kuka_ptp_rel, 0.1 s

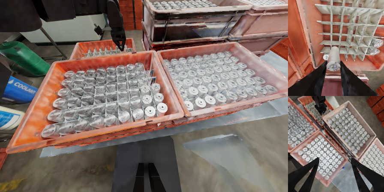R joints -134 55 96 -89 -113 20 86, 532 -253 527, 45 33 -83, 81 -55 22, 84. L joints 97 -17 -117 43 -83 55 70, 703 155 174, 0 1 -100, 98 19 1, 34. Torso joints 80. Base. Camera 218 25 444, 50 0 -87, 0 -100 0

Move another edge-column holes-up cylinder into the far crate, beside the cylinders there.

R: GRIP(84.5)
L: PTP_REL {A1 -0.17, A2 0.03, A3 0.00, A4 -0.08, A5 -0.10, A6 0.01, A7 -0.11}
L: GRIP(18.3)
